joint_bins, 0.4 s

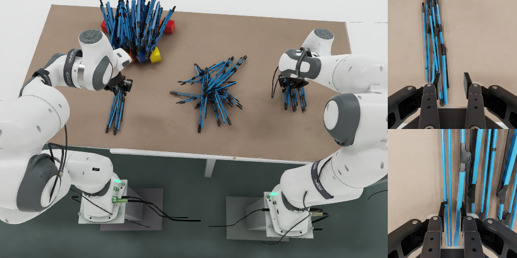R joints 2 2 -4 -137 5 135 -2, 475 -392 24, -6 7 -100, -3 -100 -7, 21. L joints -8 -33 -8 -156 -6 124 -7, 350 338 123, 1 0 -100, -1 -100 0, 37. Camera -188 -4 1097, 38 2 -93, 7 -100 0

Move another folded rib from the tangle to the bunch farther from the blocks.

128 128 128 128 130 128 126 0 128 128 128 128 128 128 128 106
